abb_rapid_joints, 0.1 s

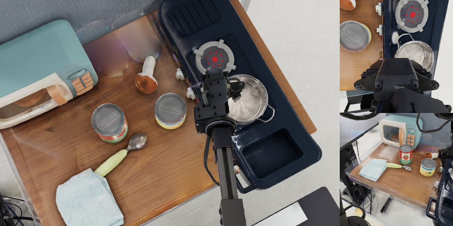R joints -23 16 5 -11 62 -23, 324 -169 115, 3 -19 -98, 5 -98 19, 48. Camera 160 19 992, 21 -10 -97, -44 -90 0
MoveAbsJ [-22.8,16.0,5.3,-11.2,61.6,-22.9], vmax, fine, tool0;
g_MoveTo 47.6;

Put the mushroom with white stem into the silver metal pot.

MoveAbsJ [-19.2,19.2,-1.2,-9.5,65.5,-15.4], vmax, fine, tool0;
g_MoveTo 48.2;
